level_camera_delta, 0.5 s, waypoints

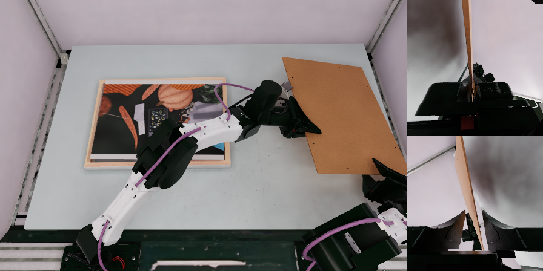R 444 850 381, 13 44 89, -38 85 -37, 43. L 298 815 486, 96 28 8, 28 -96 4, 3. Camera 942, -2 87 50, 100 2 0

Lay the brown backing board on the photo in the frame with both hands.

R517499501500508495490 L500500500500500500497
